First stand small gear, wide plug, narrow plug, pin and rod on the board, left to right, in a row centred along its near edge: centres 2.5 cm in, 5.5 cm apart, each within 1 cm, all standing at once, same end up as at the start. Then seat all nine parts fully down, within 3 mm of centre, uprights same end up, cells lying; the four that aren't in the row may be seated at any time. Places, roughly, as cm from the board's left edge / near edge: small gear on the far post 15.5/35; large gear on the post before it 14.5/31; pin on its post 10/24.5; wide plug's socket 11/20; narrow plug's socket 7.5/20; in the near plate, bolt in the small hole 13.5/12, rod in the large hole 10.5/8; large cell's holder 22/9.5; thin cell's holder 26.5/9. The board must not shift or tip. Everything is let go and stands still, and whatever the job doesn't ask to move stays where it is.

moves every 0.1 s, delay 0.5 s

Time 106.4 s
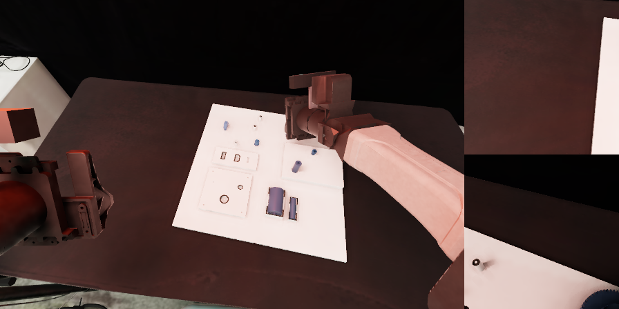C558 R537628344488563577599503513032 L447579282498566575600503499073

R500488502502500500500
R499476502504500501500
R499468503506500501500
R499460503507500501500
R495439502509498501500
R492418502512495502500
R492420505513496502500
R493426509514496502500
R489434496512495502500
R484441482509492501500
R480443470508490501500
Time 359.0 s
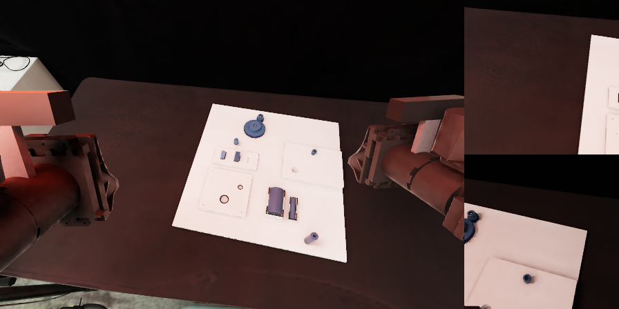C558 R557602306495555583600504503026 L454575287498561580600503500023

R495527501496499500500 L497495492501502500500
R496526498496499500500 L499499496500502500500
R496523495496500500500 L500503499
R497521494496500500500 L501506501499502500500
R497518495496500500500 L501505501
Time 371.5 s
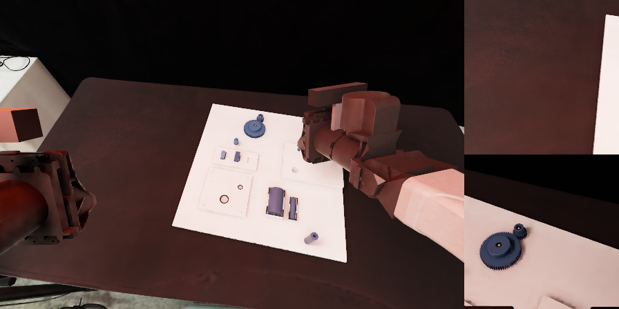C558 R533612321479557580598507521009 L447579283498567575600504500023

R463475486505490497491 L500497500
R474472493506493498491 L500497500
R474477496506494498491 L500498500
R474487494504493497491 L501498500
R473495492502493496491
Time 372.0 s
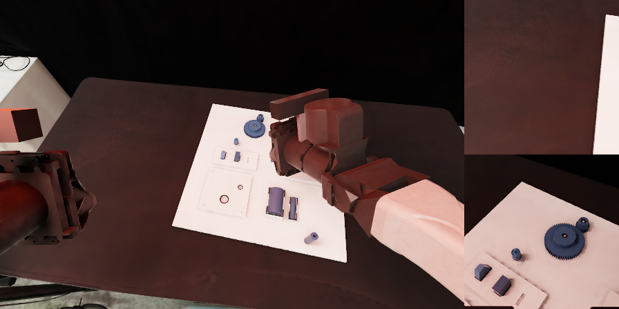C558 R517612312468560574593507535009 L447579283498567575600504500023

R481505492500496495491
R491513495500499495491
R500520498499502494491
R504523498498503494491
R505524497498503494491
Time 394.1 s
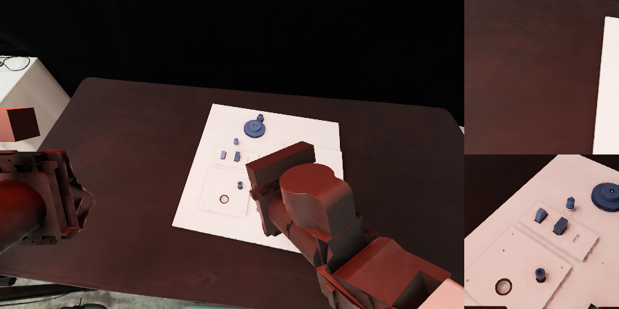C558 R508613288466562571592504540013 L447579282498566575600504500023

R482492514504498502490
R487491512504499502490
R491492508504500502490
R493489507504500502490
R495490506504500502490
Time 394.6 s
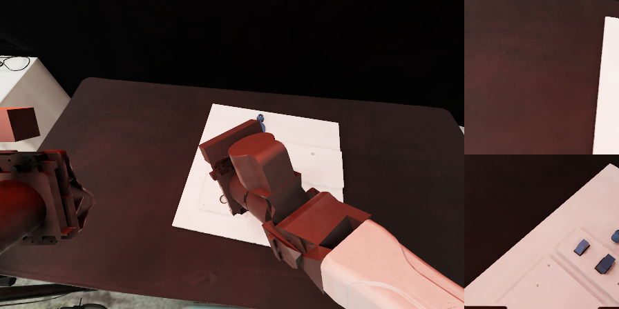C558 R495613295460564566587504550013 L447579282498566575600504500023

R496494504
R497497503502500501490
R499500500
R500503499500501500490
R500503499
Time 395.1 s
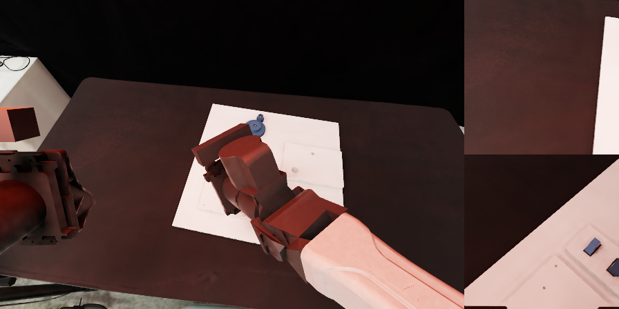C558 R494618295460565564586504551013 L447579282498566575600504500023

R499501501501501500490
R498498502
R498495503
R498493503
R498492503
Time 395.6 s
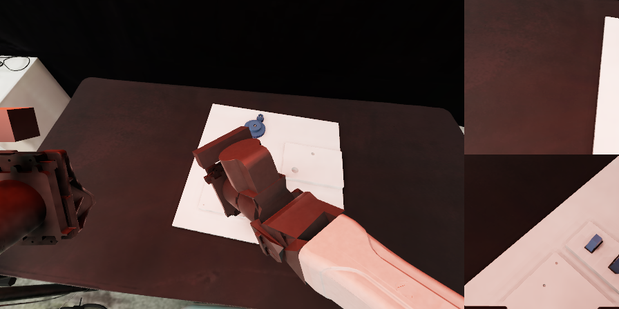C558 R494620294460566564586504550013 L447579282498566575600504500023

R498492503
R498492504
R498492504
R498492504
R498492504
R498492504
R498492504
R499493503
R499493503
R499493502
R499494502
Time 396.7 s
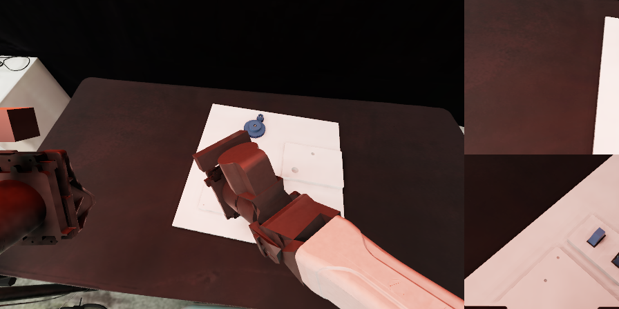C558 R494621294461567563586503550013 L447579282498566575600504500023

R499494502
R499494502
R499494502
R499494502
R499494502
R499494502
R499494502
R499494502
R499494502
R499494502
R497495504
R495496506502500502490
R495499505
R496504504501500500490
R498507501
R499510500498499498490
R499513500497499498490
R499514500497499498490
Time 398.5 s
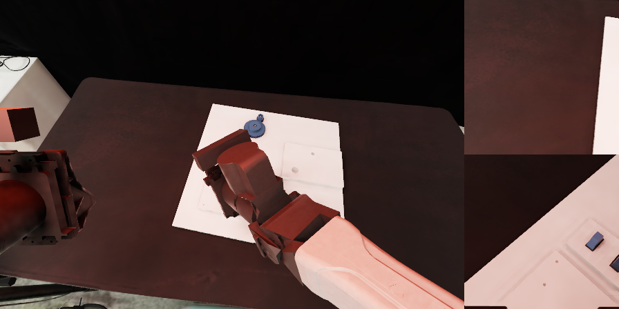C558 R493620295460564565587503550013 L447579282498566575600504500023

R499514500497499498490
R499513500
R499513500
R499513500497499498490
R500515499497499498490
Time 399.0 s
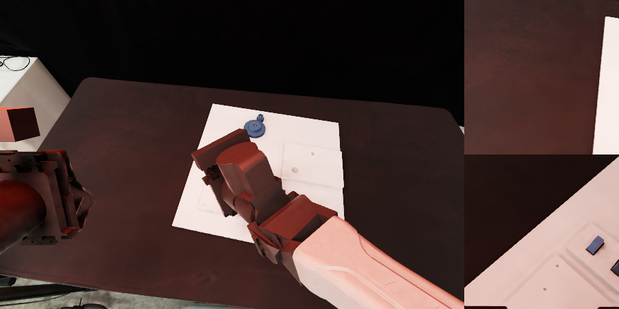C558 R493622295461565565587503550013 L447579282498566575600504500023

R500516499497499498490
R500519498496499497490
R501521498495499497490
R500500500500500500490
R500500500
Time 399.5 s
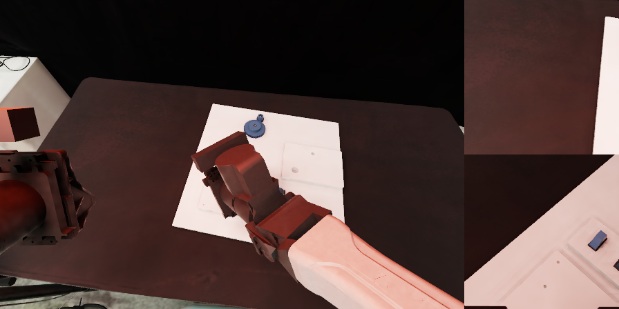C558 R493623296461566564587503550013 L447579282498566575600504500023

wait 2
R502509498498500498490
R502516497497500497490
R502521496496500497490
R502522496495500497490
R502521496496500497490
R501518496496499497490
R501516496497499498490
R501516497497499498490
R501516497497499498490
R500516497497499498490
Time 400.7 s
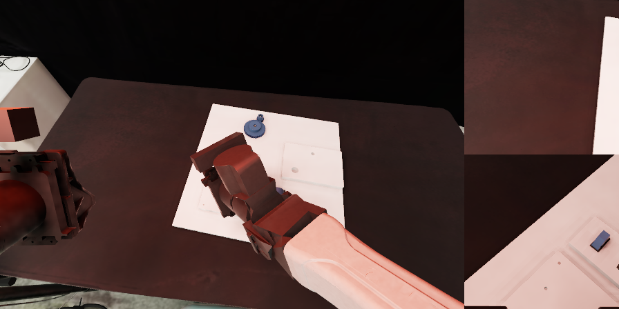C558 R492625296461566564587503550013 L447579282498566575600504500023

R501520496496499497490
R501523496496499497490
R502524496495499497490
R502527494495499496490
R503529494494499496490
R503532493493500495490
R503532493493499495490
R503531493494499495490
R503531494494499496490
R503531493493499495490
R503531493493499495490
R503531494494499496490
R503531493494499496490
R503531493494499495490
R502512497497500498490
R500493500501500501490
R500493500501500501518
R500494500501500500518
R499486502503500502517
R497477504505500504500
R497469504507500505500
R497461504508500506500
R498450503506500505500
R498444502504500503500
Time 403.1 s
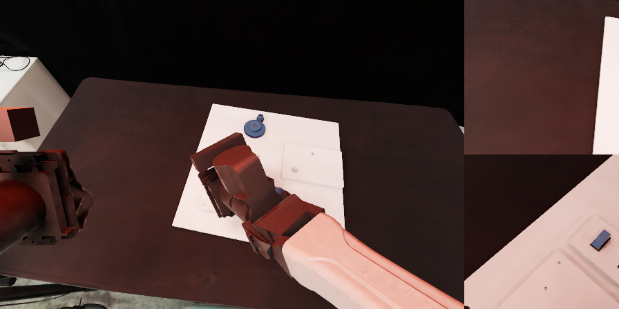C558 R492625296462566564587503549031 L447579282498566575600504500023

R507445491503503503500
R514444481505505504500
R521450472506509506516
R525463467506511506516
R527478466504513505506
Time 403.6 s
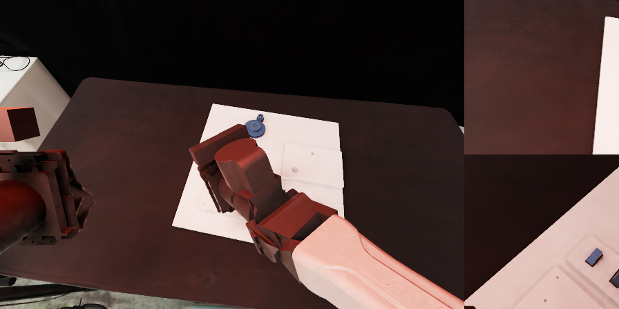C558 R492616297460563566587503549029 L447579282498566575600504500023

R521490476501510503500
R523494476501511502500
R526495472500512502500
R530496465500513502500
R531492464501515503500
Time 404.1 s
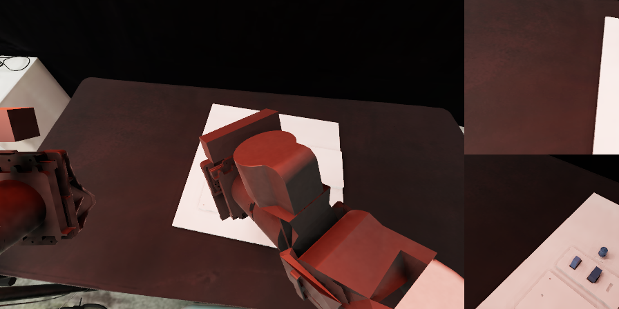C558 R498597288462554575591506541043 L447579282498566575600504500023

R532492465502516503500
R531494467502516503500
R532496468501516502500
R533498468501516502500
R528500474501515501500
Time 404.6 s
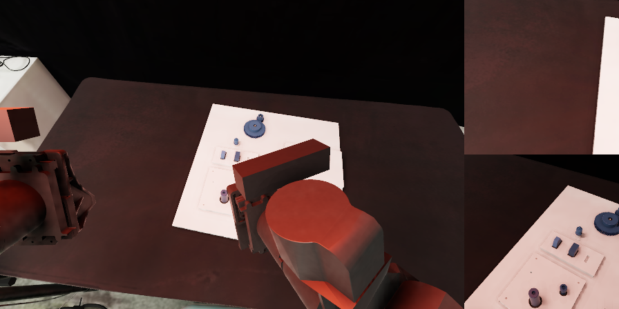C558 R506593276471551581595508529043 L447579282498566575600504500023

R522510481500513499500
R517520487498511497500
R514523490496508496500
R509522494496506496500
R505519498497504497500
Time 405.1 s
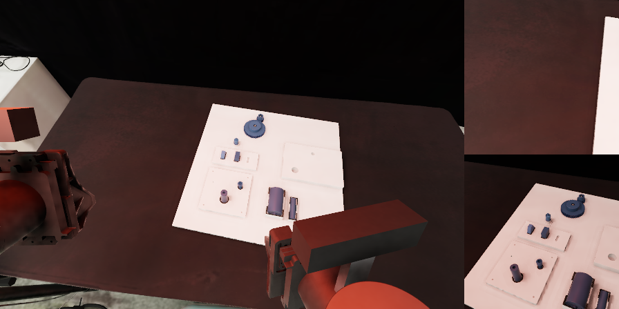C558 R515589263484548586599511512043 L447579282498566575600504500023

R503523499497503496500
R502524499496502495500
R502522499496501496500
R502520498497501496500
R502519498497501496500
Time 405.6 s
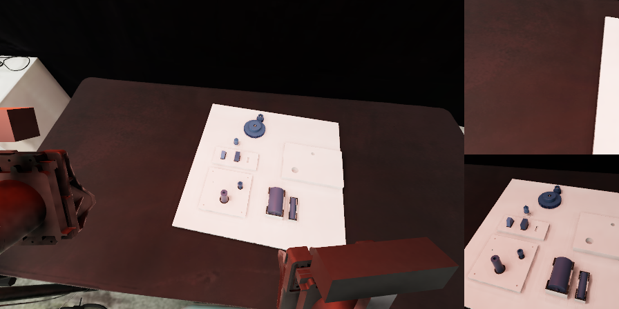C558 R518592261493549587600510503043 L447579282498566575600504500023

R502520498497501496500
R502517498497500497500
R502514498497500497500
R502512498498500497500
R502511498498500498500
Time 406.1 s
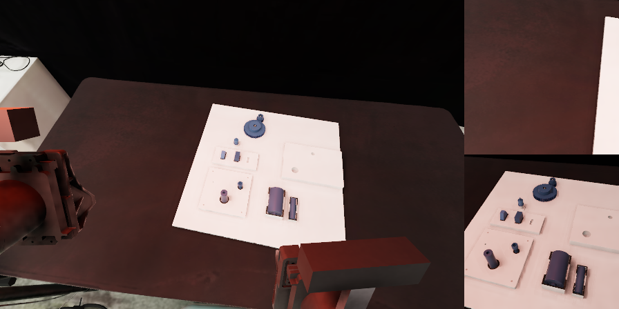C558 R518597261496551586600507501043 L447579282498566575600504500023

R502510498498500498500
R503510497498500498500
R503511497498500498500
R503511497498500498500
R503511497498500498500
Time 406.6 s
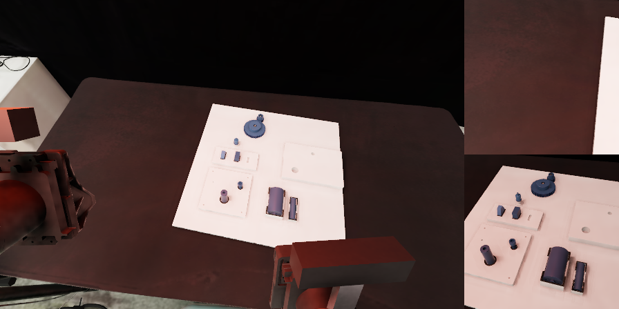C558 R518599262497552586600506500043 L447579282498566575600504500023

R502510497498500498500
R502510497498500498500
R502508498
R502507498
R502507498498499498500
R502508498
R502507498
R502507498
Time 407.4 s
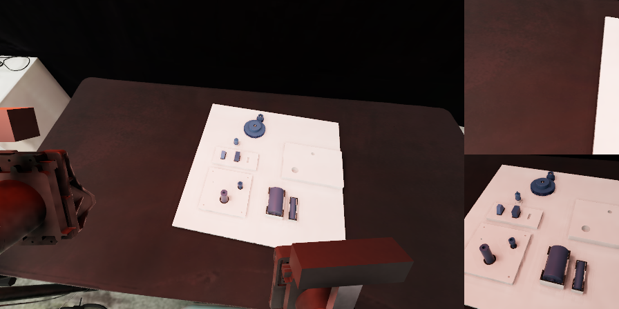C558 R518600261497552585600506500043 L447579282498566575600504500023

R502507498
R502507498
R502507498
R501506499
R501504499
R500503499
R500503499
R500503500
R500503499
R500503499
R500503500
R500503500
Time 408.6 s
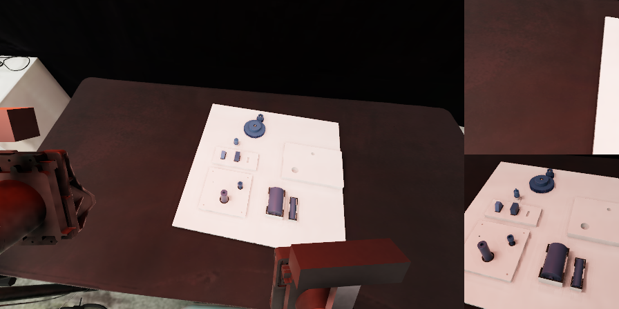C558 R518601261497553585600505500043 L447579282498566575600504500023

R500503499
R500503499
R500503499
R500503500
R500503500
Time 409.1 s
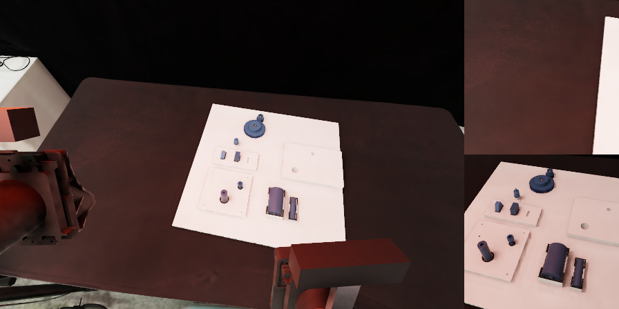C558 R518601261497553585600505500043 L447579282498566575600504500023

R500502500
R500502500
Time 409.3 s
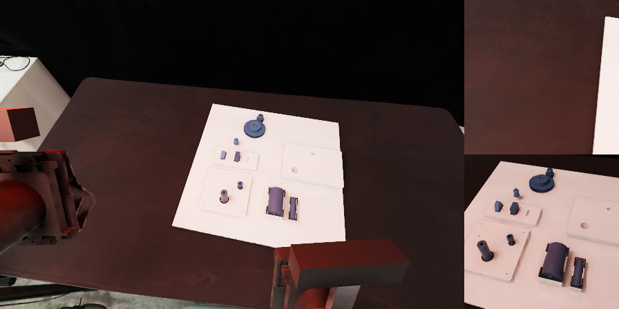C558 R518601261497553585600505500043 L447579282498566575600504500023

done
